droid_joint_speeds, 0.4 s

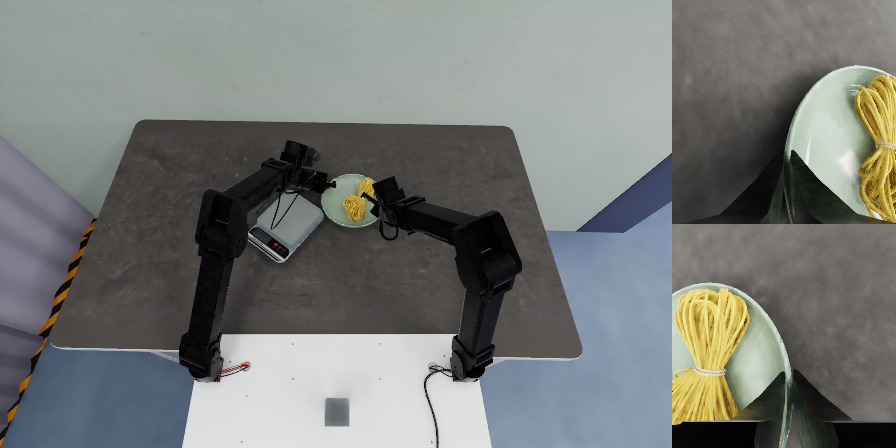R joints 27 108 67 -14 12 56, 430 -138 35, 55 5 -83, -46 -82 -35, 6. L joints -20 135 107 -24 24 -4, 525 29 34, 34 -58 -74, -49 -78 39, 5. Camera -119 -3 919, 50 0 -87, 0 -100 -1

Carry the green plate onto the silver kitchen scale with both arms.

[0.10, -0.21, 0.43, -0.64, 0.09, 0.07, 1.00, 0.05, -0.23, 0.27, -0.49, 0.03, 0.05, 1.00]
